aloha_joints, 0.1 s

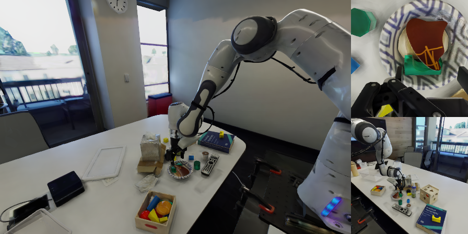R joints -16 51 15 -109 -28 156 24, 585 12 80, -3 2 -100, 11 99 1, 76. Camera 159 533 617, 60 -72 -36, -77 -63 -2
[-0.286, 0.890, 0.259, -1.910, -0.488, 2.716, 0.417, 0.86]

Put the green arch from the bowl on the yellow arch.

[-0.247, 0.971, 0.213, -1.855, -0.527, 2.775, 0.430, 0.87]
